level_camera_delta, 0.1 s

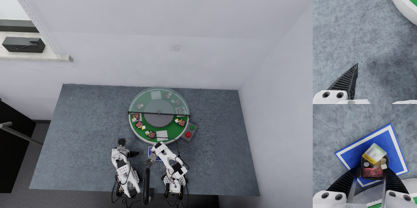R 21 959 204, 2 100 3, -85 0 52, 37. L -172 933 215, -25 78 57, 96 28 5, 113. Camera 974, 2 89 46, 100 -2 0

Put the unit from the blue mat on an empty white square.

R497487502496500497489 L500500500
